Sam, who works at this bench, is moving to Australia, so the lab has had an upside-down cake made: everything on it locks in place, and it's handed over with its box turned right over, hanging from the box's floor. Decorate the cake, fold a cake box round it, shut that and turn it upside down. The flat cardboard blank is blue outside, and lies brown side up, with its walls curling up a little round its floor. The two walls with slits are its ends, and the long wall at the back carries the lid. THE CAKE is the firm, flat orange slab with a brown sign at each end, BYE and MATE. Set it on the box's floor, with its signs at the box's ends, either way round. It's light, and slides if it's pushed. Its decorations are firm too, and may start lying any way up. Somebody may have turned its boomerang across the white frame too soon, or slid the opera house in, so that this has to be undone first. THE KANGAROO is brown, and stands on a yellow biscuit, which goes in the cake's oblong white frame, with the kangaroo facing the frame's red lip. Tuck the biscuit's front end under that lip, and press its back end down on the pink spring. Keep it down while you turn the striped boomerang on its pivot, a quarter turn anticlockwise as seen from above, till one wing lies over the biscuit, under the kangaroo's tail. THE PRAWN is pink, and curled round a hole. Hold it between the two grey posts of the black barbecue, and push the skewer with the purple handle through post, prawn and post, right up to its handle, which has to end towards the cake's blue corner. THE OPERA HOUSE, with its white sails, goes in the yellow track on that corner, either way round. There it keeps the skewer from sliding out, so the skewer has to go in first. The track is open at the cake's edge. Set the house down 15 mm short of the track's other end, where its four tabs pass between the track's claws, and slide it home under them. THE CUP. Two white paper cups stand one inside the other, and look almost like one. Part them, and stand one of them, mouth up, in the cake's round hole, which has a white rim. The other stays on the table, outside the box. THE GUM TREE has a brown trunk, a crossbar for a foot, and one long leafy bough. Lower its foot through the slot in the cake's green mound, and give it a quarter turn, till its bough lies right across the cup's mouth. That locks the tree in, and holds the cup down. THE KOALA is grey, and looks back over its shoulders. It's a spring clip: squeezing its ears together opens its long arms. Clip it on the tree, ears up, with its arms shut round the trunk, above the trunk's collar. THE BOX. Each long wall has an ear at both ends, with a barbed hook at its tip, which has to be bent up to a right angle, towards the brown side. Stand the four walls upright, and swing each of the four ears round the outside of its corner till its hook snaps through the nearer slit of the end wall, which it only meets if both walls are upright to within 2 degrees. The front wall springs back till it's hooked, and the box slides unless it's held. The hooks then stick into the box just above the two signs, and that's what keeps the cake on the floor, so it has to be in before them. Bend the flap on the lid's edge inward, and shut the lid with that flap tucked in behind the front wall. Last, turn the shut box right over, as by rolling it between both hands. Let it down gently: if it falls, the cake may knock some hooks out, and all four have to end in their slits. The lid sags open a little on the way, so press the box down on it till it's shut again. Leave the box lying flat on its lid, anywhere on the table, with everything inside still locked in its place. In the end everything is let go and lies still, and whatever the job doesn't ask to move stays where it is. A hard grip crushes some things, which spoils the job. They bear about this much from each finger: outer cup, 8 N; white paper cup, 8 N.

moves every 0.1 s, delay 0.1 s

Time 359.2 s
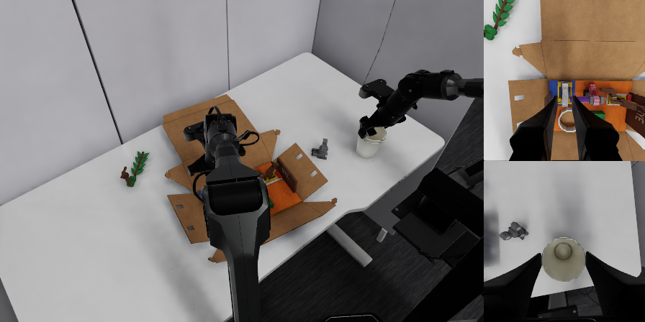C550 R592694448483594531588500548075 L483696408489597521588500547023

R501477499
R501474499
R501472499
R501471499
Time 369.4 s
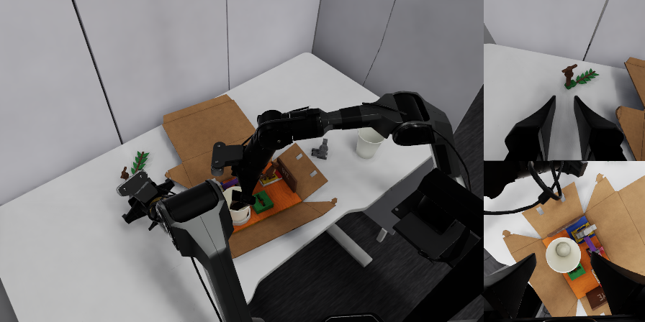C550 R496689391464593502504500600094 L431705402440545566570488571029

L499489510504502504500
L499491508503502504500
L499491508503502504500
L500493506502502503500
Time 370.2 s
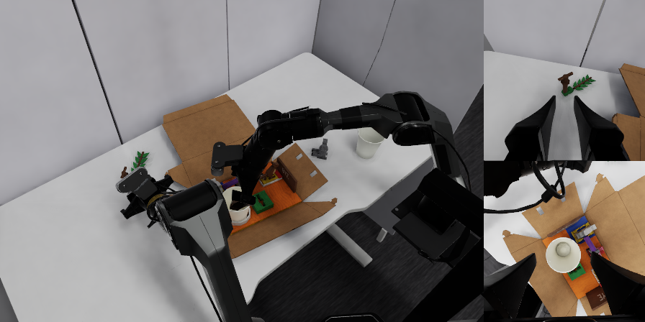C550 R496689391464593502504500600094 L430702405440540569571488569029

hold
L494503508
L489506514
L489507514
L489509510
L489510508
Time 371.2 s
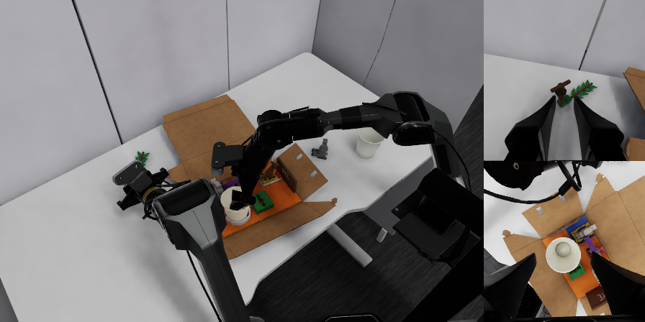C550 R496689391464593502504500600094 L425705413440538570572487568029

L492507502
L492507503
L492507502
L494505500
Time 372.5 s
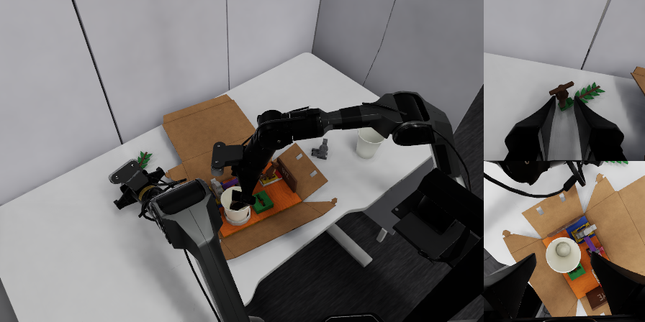C550 R496689391464593502504500600094 L423707415440540570572487569029

hold
hold
L500500500500501500470
L500500500500501500470
L500500500500500500484
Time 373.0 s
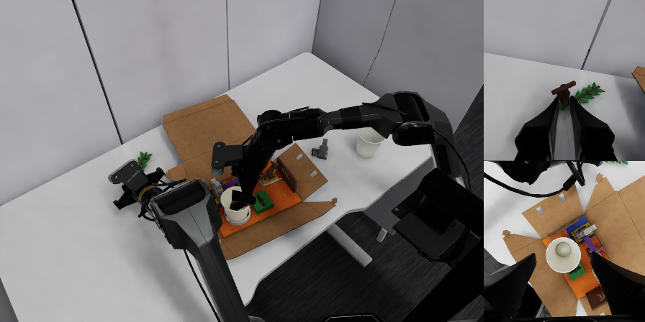C550 R496689391464593502504500600094 L422707415441540570572488568014

L501500500500500500490
L501500500501500500490
L500500500501500499490
hold
hold
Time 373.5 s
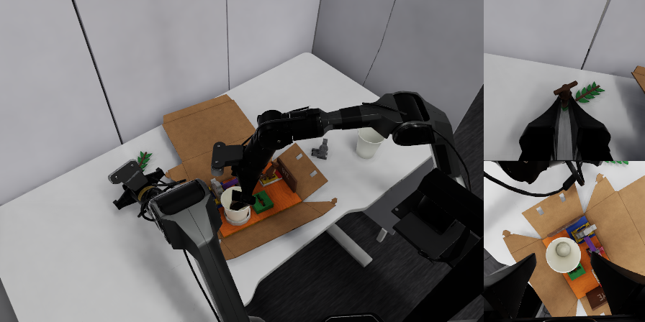C550 R496689391464593502504500600094 L422707415441540570572487568011

hold
hold
R508489505495507504460 L504485500500500498490
R516479510490514509460 L507471499500499496490
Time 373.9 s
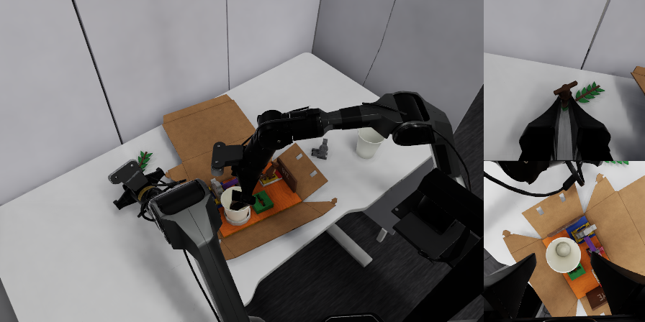C550 R496689391465593501504500600087 L423707415441540570572487568011

R521468514486520514460 L517465498501499489490
R520461518484524517478 L526466498501498483490
R519460518484524518491 L540473498501499475490
R519461518484524518500 L548478498501498470490
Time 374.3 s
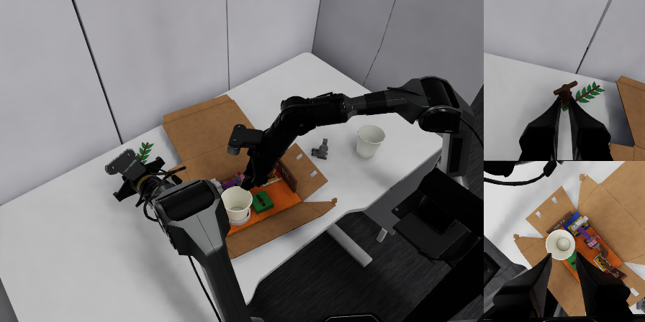C550 R505679395452588496525518595039 L428696414447548570569476569011

R520461518484524518500 L552478497502498467490
R520461518484524517500 L553478497502498466490
R521461518484524517500 L553477497502497466490
R521461518484524517500 L553475498501499467490
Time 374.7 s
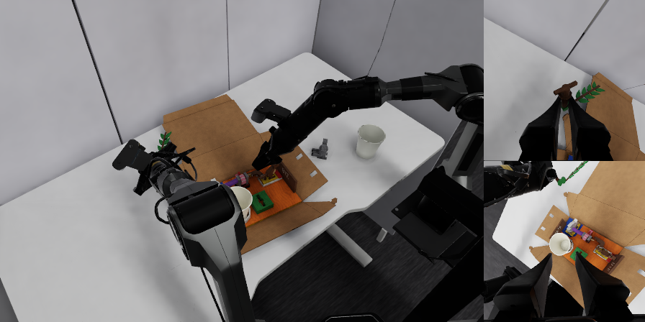C550 R511670399439579496542536583039 L442690413462562569555455571011

R522461519484524517500 L553471500503499467490
R522462519484524517500 L553469501504499467490
R523462519484524517500 L554469502504499468490
R523462519484524517500 L555469501503499467490
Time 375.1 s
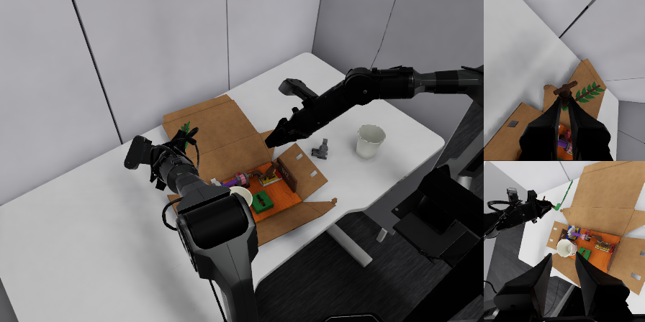C550 R518658404427568501553557563039 L457683412483571569534439571011

R523462520484524517500 L555469501503499467490
R523462520484524517500 L555468501503499466490
R524462520484524517500 L555467501504499466490
R525462520485524517500 L556466500504499466490
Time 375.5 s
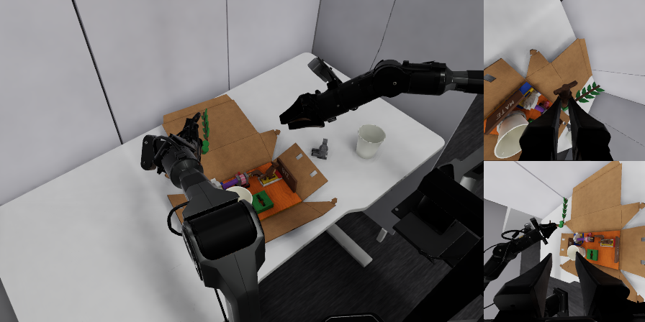C550 R525647409418556510555575536039 L473675412506571570507430571011

R517474515491517512500 L557466500504499467490
R509485510496510507500 L557465500504500467490
R504494506500504503500 L557466499503500466490
R502497504 L556467498503500466490
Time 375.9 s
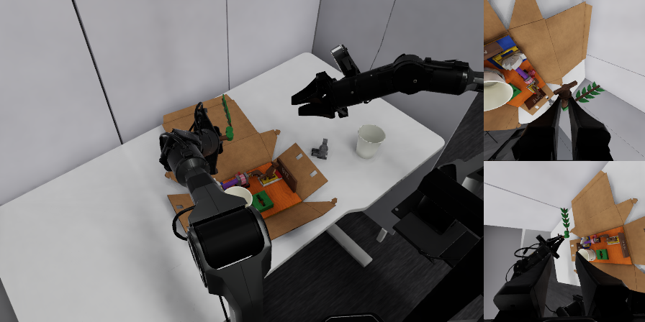C550 R530640413414548518551584517039 L490664413529561573477430568011

R502496504 L557469496503500465490
R502496504 L557469496503500465490
R502496503 L557468496503500465490
R501498502 L556466496503500465490
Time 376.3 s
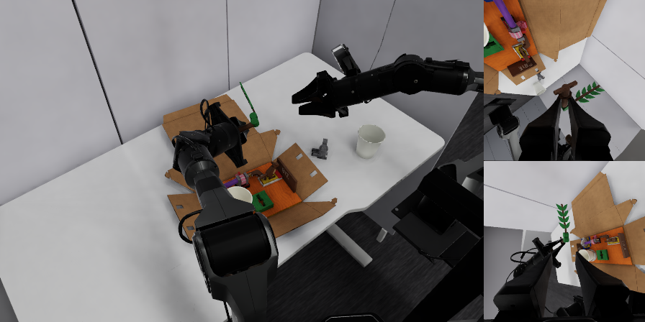C550 R530639413414548519551584517039 L504657413544548576454440565011

L540475496502501476490
L524483496502501486490
L512491497501502494490
L508493497501502496490
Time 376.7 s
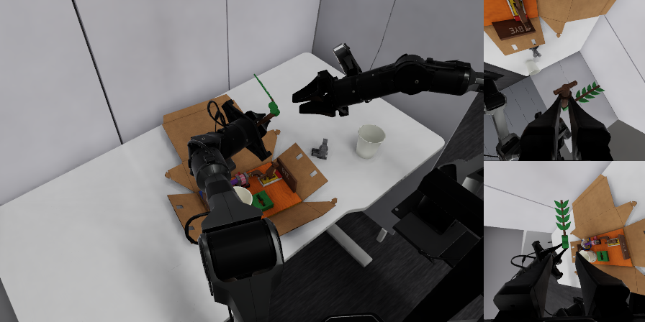C550 R531639414414547520550585518039 L514651413552536577440451563011

L508494497501502497490
L508494497501502497490
L507495497501502498490
L505497498
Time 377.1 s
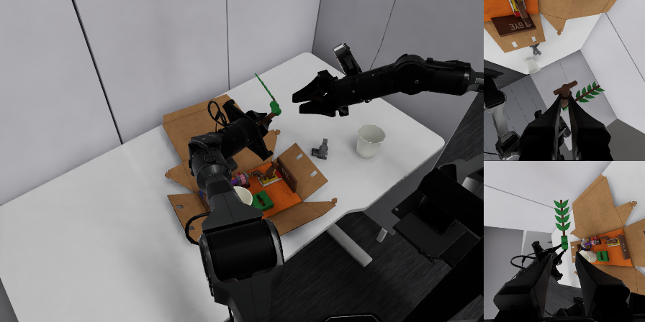C550 R531639414414547520550585518039 L516650412554534577440452564011

L503498499
hold
hold
hold
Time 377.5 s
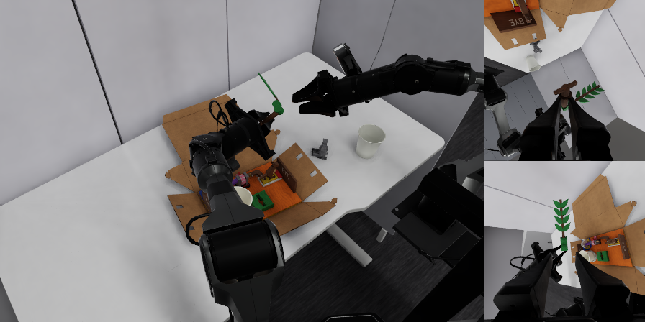C550 R531639414414547520550585518039 L516649412555534577440452564011

hold
R491505503502499501500
R484509505504498501500
R482511505505497500500
R481514505504498499500
R483513503
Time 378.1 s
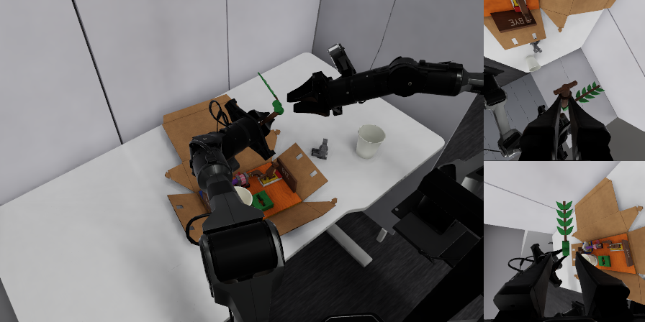C550 R527640415413544521548584523039 L516649412555534577440452564011

R485512503
R488509501
R489507500
R489506499
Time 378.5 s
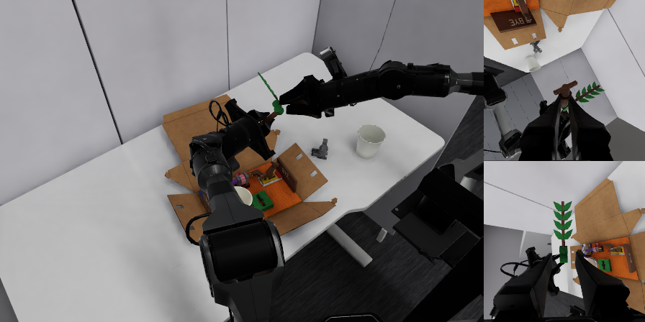C550 R524643417413545521549584524039 L516649412555534577440452564011

R488506499
R487505500
R488504499
R490503498
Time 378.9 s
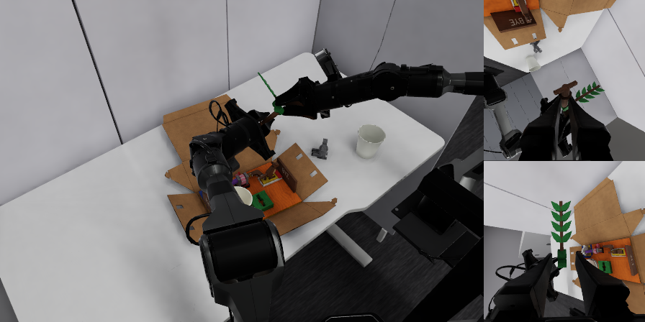C550 R522645418413545522549584524039 L516649412555534577440452564011

R493502497
R494502497
R495501496
R495501497
R495502497
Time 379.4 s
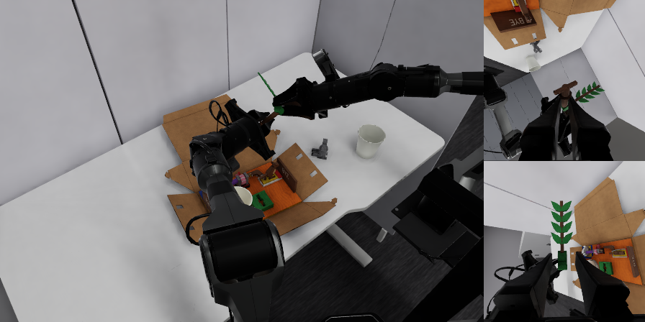C550 R521645418413545522549584524039 L516649412555534577440452564011

R496502497
R498501498
hold
hold
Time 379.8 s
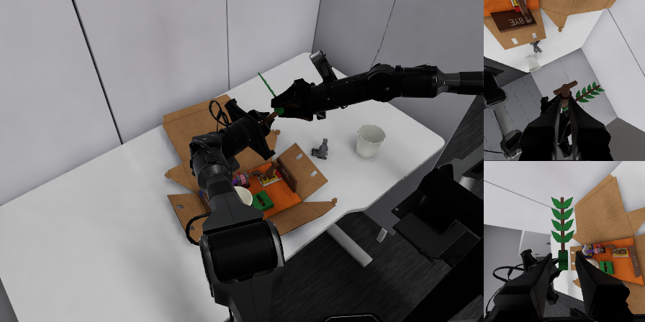C550 R520645417413545521549584524039 L516649412555534577440452564011

hold
hold
hold
R500500500501499500461
R500500500501499500461
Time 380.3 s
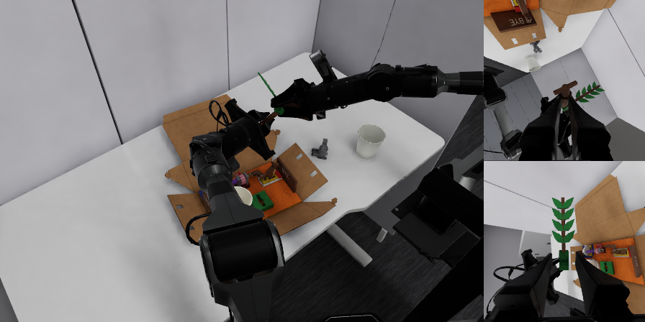C550 R520645417413545521549584524032 L516649412555534577440452564011

R500500500500500500476
R500500501500500500486
R500500501500500500486
R500500500500500500486
hold
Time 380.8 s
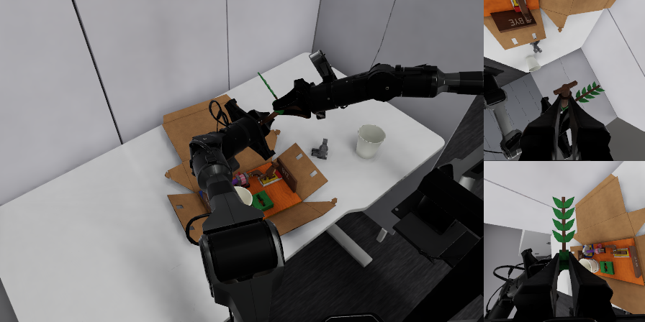C550 R519645417413545520549584525015 L516649412554534577440452564011

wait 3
L500501500500500500516
L500500500500500500516
L500500500500500500513
hold
